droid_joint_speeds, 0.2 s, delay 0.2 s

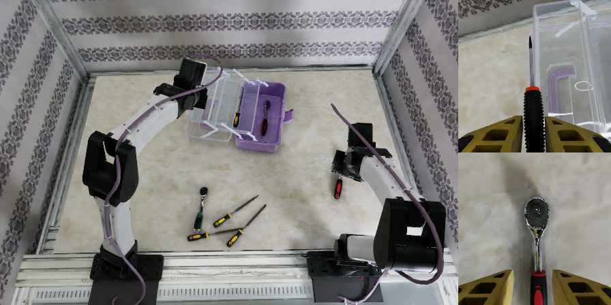R joints -5 75 40 -33 5 14, 275 -346 68, 37 -12 -92, -35 -94 -2, 28. L joints -23 113 94 -29 -16 -5, 499 118 176, 70 -3 -71, -19 -97 -15, 14. Camera -170 2 965, 49 1 -87, -1 -100 -2

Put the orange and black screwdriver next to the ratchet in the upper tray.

[0.00, 0.01, 0.00, 0.01, 0.00, 0.00, 0.70, -0.02, 0.08, 0.11, -0.07, -0.03, -0.06, 1.00]
